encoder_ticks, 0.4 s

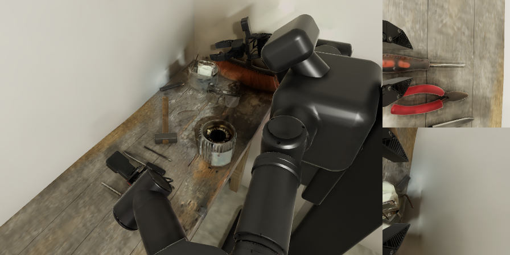R joints 0 -11 -31 -146 -3 68 45, 483 -335 215, 92 26 -28, 27 -96 -1, 103. L joints 92 81 79 -129 113 35 39, 379 379 39, 49 0 -87, 0 -100 0, 51. Camera -19 613 816, 38 -58 -72, -85 -53 -1
2046,1923,1693,389,2010,2817,2563,103,3098,2972,2947,575,3330,2446,2494,51

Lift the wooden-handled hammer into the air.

2046,1923,1693,389,2010,2817,2563,103,3075,2941,2982,552,3366,2487,2507,60
